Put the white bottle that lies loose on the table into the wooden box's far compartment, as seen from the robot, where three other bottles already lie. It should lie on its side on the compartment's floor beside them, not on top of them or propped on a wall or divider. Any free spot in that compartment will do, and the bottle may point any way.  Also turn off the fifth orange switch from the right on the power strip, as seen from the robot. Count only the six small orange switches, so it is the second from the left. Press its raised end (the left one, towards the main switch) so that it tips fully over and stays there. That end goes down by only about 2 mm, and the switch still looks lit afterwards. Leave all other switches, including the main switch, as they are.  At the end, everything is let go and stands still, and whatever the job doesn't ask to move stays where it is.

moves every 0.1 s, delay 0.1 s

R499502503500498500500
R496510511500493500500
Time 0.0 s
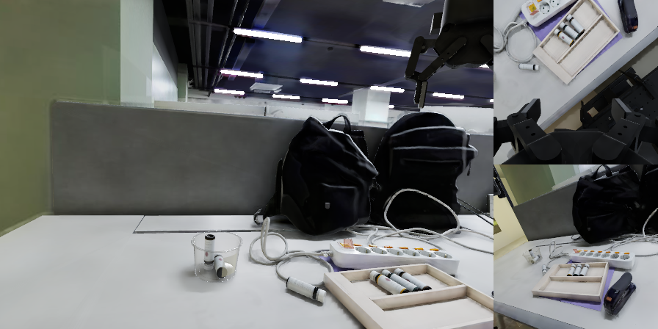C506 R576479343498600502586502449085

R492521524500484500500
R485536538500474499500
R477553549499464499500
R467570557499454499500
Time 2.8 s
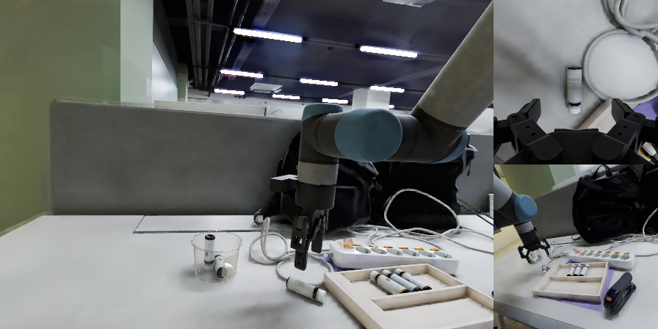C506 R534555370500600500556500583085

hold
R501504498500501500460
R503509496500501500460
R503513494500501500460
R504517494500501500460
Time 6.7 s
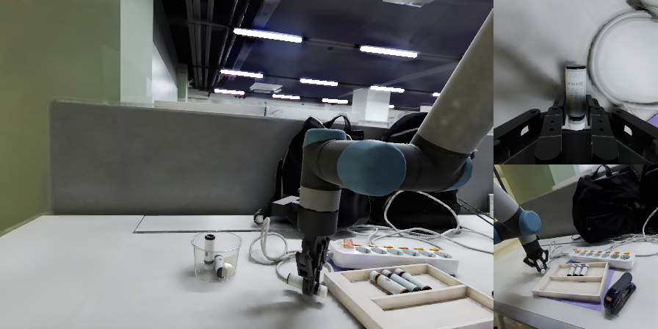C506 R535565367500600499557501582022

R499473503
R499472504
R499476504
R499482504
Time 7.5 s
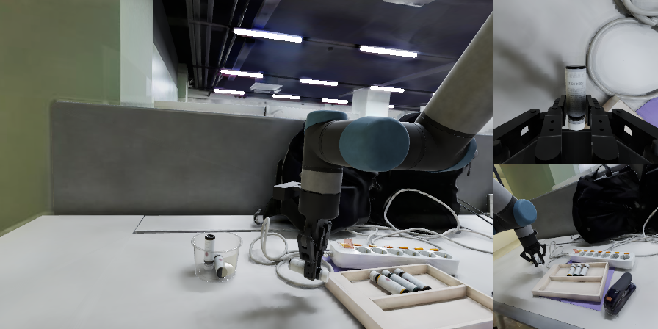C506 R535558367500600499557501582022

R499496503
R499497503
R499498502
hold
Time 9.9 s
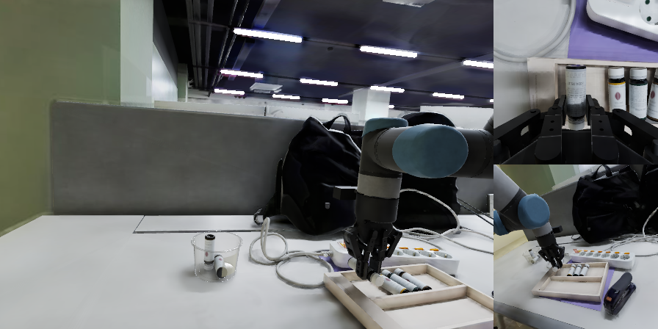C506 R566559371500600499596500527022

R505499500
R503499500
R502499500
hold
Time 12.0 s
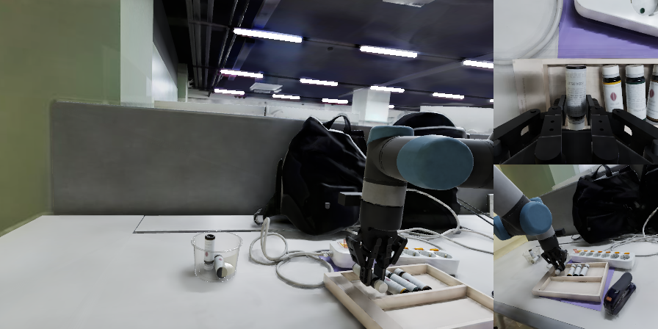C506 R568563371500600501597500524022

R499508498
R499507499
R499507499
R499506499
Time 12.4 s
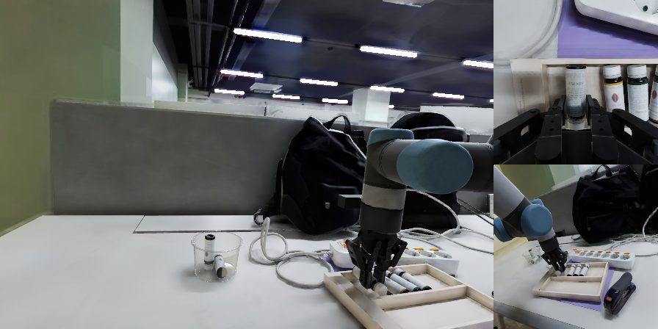C506 R568564371500600501597500524022

R499506499
R499506498
R499506498
R499506498
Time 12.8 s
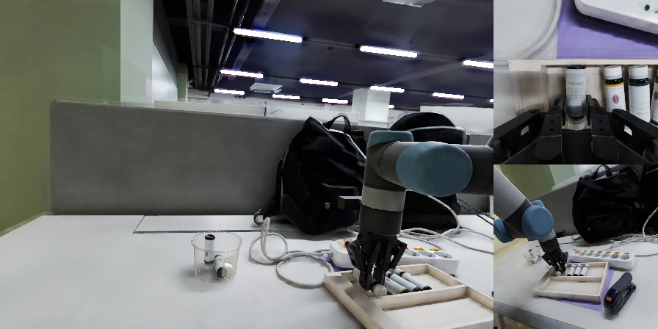C506 R568565371500600501597500524022

R499507498
R499507499
R499507499
R499506499
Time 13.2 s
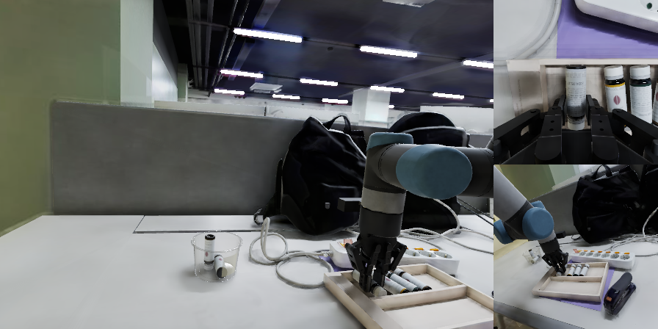C506 R568566371500600501597500524022

R499504499
R499503499
R499503498
R499502499
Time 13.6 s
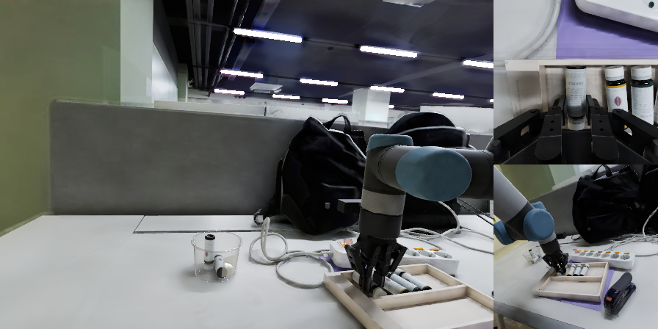C506 R568567371500600501597500524022

R499502499
hold
hold
hold
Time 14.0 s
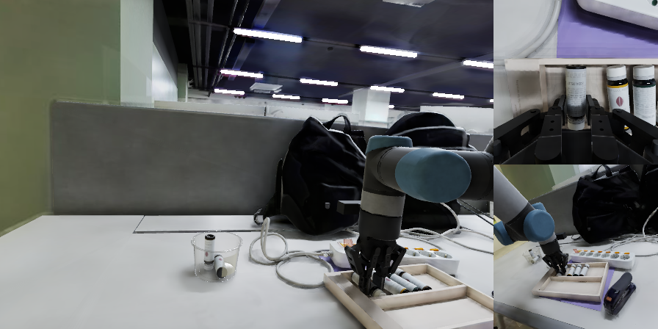C506 R567567371500600500597500525022

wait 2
R500499500500500500514
R500499500500500500511
R500499500500500500511
R500499500500500500511
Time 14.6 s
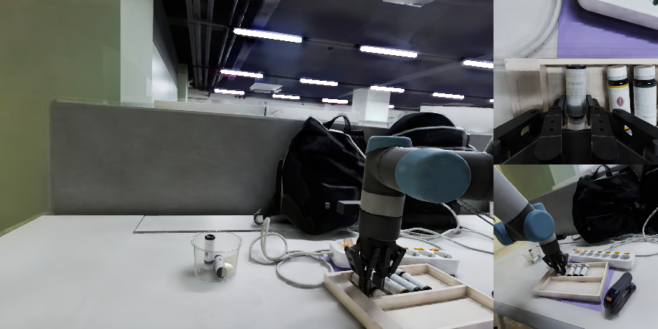C506 R567568371500600500597500525028

R500499500500500500505
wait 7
R500494500
R500488500
R500486500
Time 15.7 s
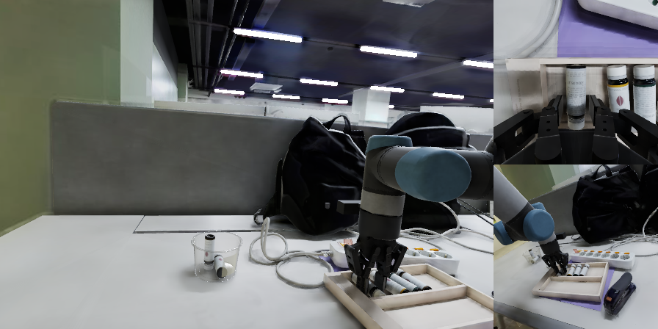C506 R567567370500600500597500525033

R501483501
R501480501
R501478502
R501476502
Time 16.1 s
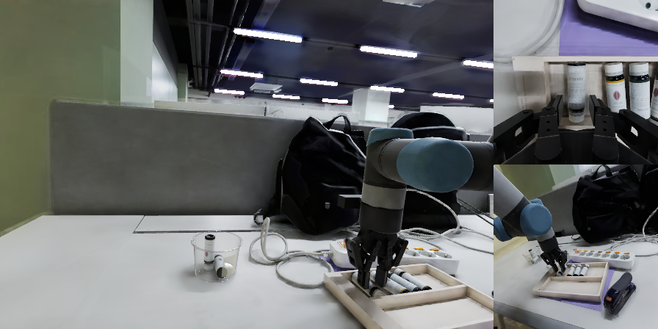C506 R567563370500600500597500525033

R501477502
R501476502
R501476502
R501475502
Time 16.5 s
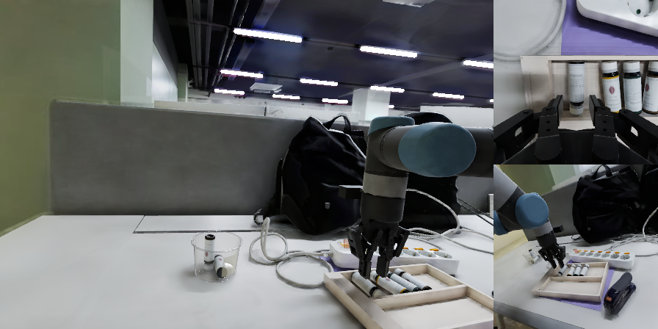C506 R567558370500600500597500525033

R501474502
R501476502
R501482502
R501488502
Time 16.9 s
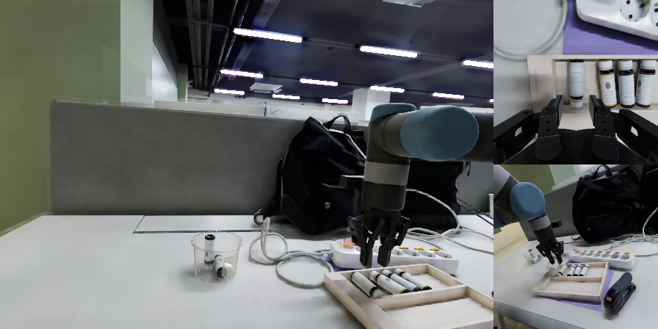C506 R567551370500600500597500525033

R501493502
R501496502
R501498502
R500499502
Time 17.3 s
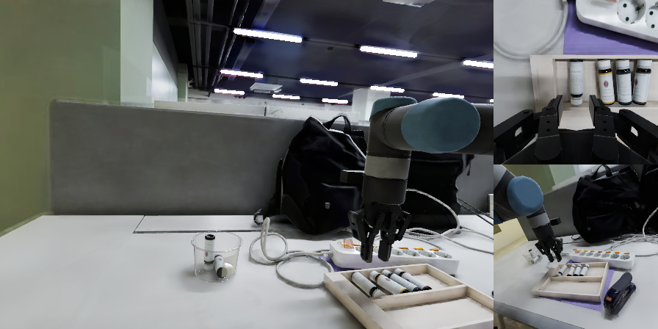C506 R567550370500600500597500525033

hold
hold
hold
hold
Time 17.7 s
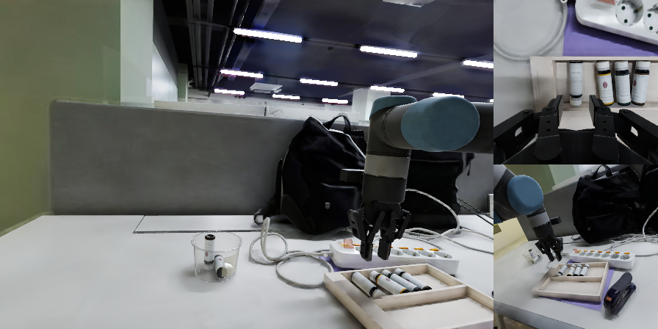C506 R567549371500600500597500525033

hold
R503501509499502500500
R512500532499506500500
R524498563499512500500
R538498591500517500500
R549500608500521500500
R553502608500521500500
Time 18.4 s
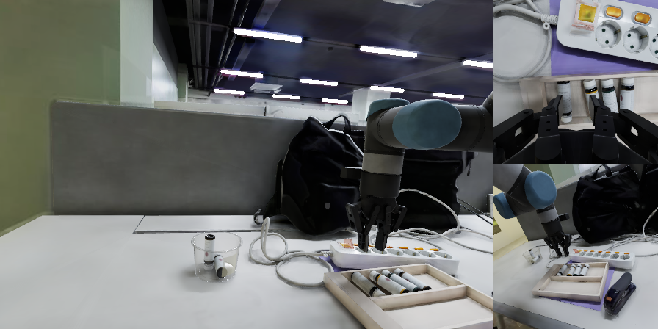C506 R572549384500600500599500517033

R547504590500518500500
R534504562499513500500
R521503537499508500500
R511502518499504500500
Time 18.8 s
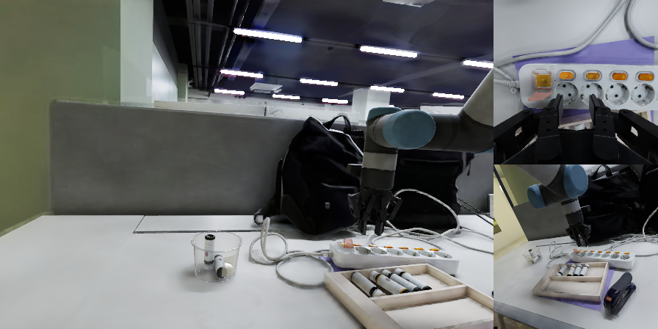C506 R583549406500600500600500502033

R506502508
R503502503
R501501500
R500501499
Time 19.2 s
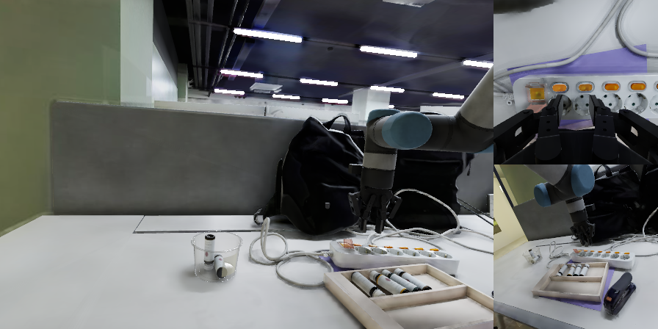C506 R585550410500600500600500499033

hold
hold
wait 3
R500504501500499500467
R501507503501499500467
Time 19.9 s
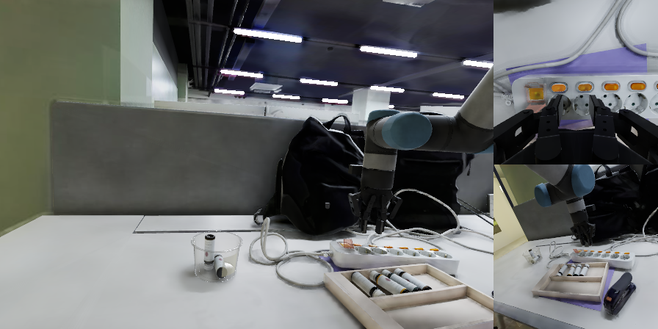C506 R585550410500600499600500499033

R501509505501499500467
R501510505500499500468
R501512505500499500483
R501512504
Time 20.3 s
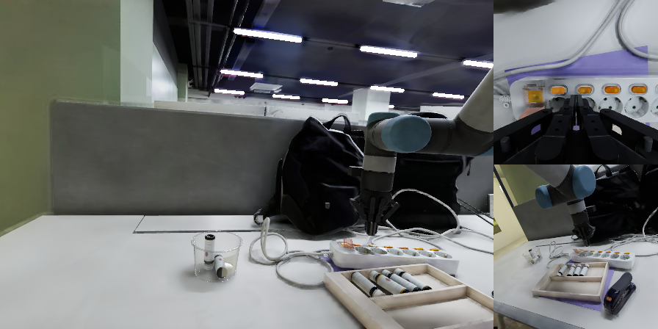C506 R585552410500600500600500500001

R501511504
R501510504
R501509504
R501507503
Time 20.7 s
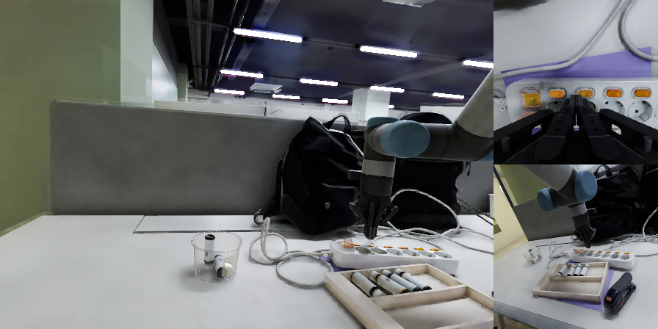C506 R585554411500600500600500500001

R501507503
R501506502
R501506502
R501506502
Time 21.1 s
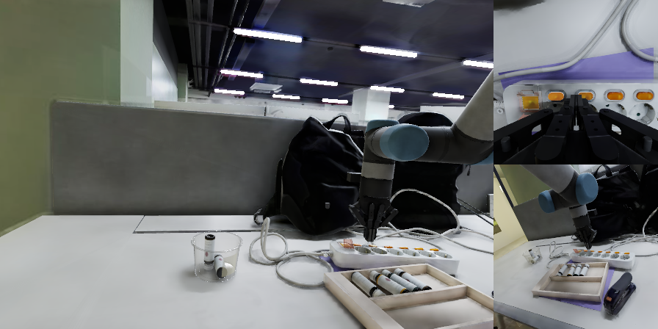C506 R585556411500600500600500500001

R501506501
R501506501
R501505501
R501505500
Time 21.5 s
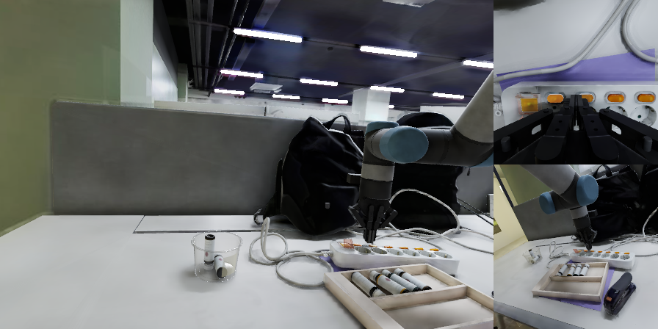C506 R585557411500600500600500500001

R500505500
R500505500
R500505500
R500506500
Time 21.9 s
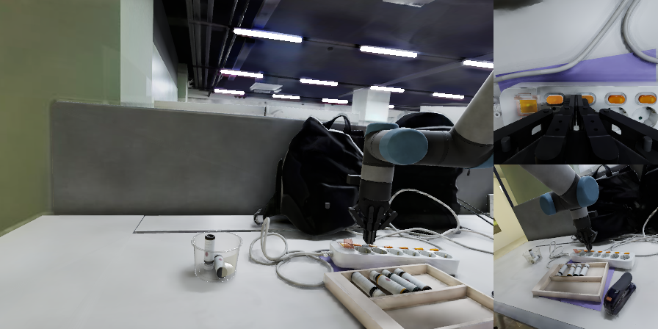C506 R585558412500600500600500500001

R500506500
R500506500
R500506499
R500506499
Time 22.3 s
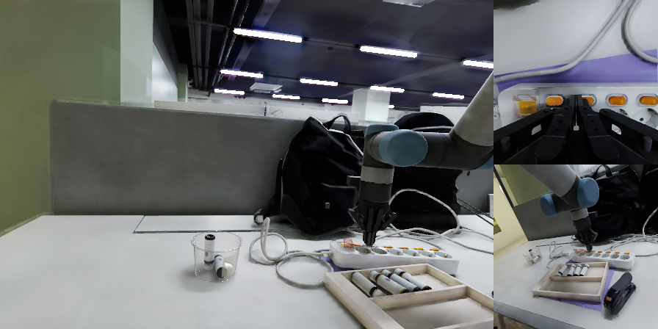C506 R585559412500600500600500500001

R500505499
R500504500
R500503500
R500503499
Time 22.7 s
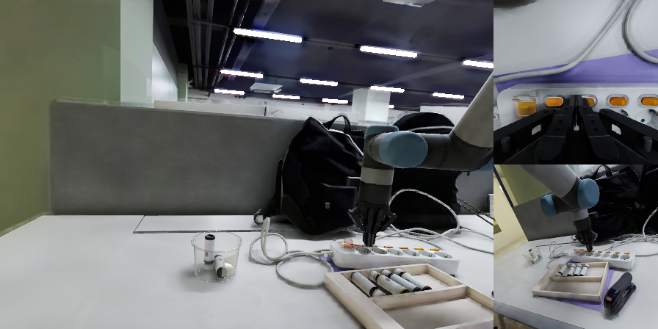C506 R585559412500600500600500500001

R500503499
R500503499
R500503499
R500503499
R500503499
R500503499
R500503499
R500503499
R500503499
R500503499
R500497499
R500491499
R500489499
R500484499500500500529
R501479500500500500529
R501476500500500500529
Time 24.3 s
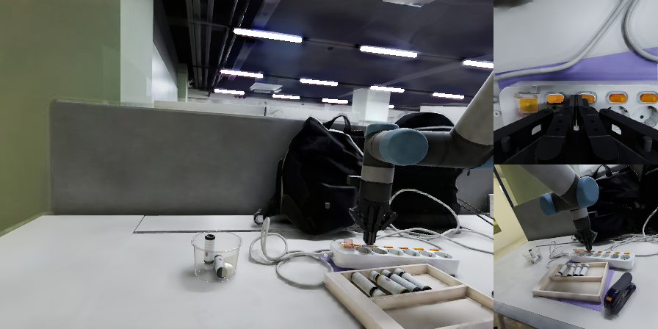C506 R585558411500600499600500500001

R501474501500500500529
R501476501501500500514
R501476500501500500540
R501475500501500500540
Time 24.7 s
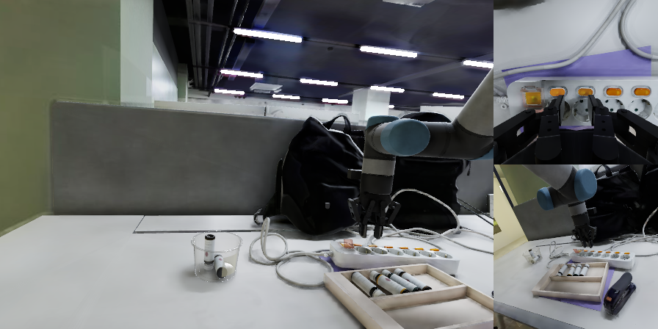C506 R585553410500600499600500500030

R501474499501500500540
R501473498501500500540
R501475498501500500539
R501480499501500500524
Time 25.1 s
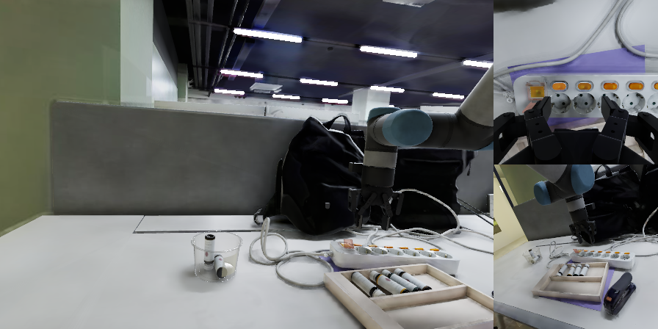C506 R585548409500600499600500500066

R501486501501500500515
R501491502501500500513
R501494502
R501495502
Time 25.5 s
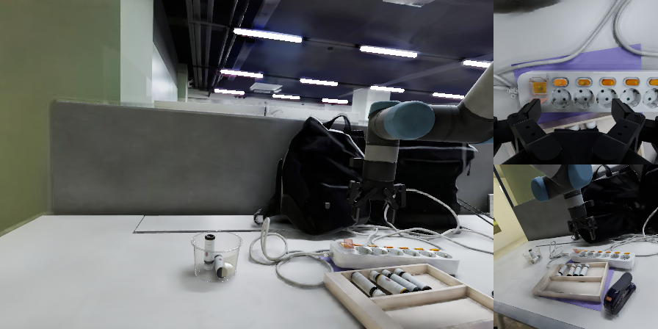C506 R585545409500600499600500501085

R501495502
R501496502
R501497502
R501498502
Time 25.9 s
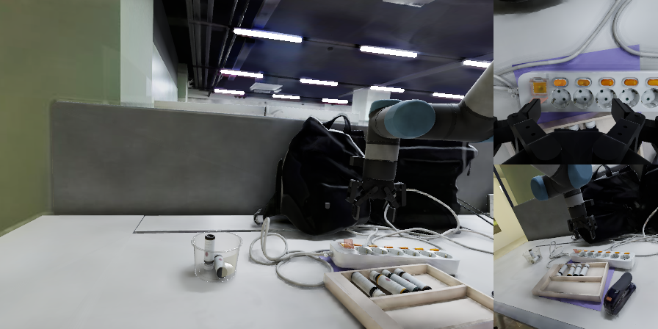C506 R585544409500600500600500500085

hold
hold
hold
hold
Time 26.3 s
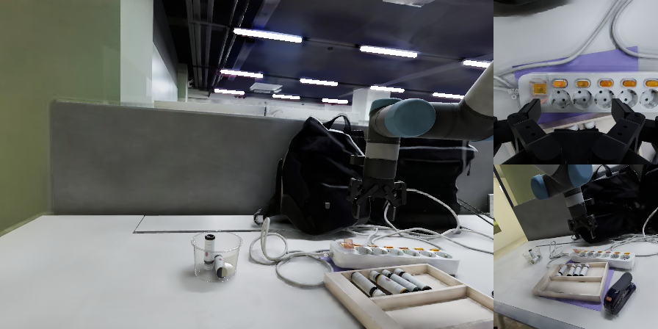C506 R586543410500600500600500500085

hold
hold
hold
hold
